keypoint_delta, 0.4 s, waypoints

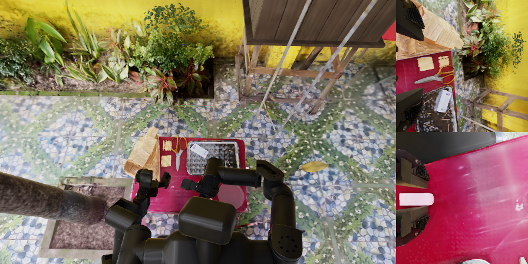R 42 1379 303, -8 100 2, 28 1 96, 33. L -185 1153 391, 12 57 81, 99 2 -16, 82. Camera 1398, 1 89 46, 100 -1 0

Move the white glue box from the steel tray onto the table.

R508458538474500482498498537
